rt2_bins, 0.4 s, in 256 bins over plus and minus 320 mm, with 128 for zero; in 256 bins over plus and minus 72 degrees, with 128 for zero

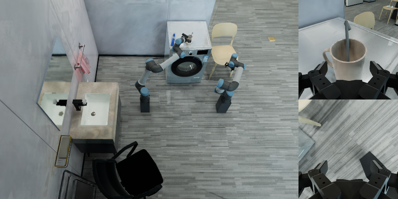R 331 -607 600, -2 1 -100, -68 -73 1, 85. L 595 2 929, 65 -58 -49, -66 -75 0, 85. Camera -1782 527 3286, 51 0 -86, 1 -100 0

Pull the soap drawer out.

0 128 128 128 128 128 128 0 115 139 148 128 128 128 0
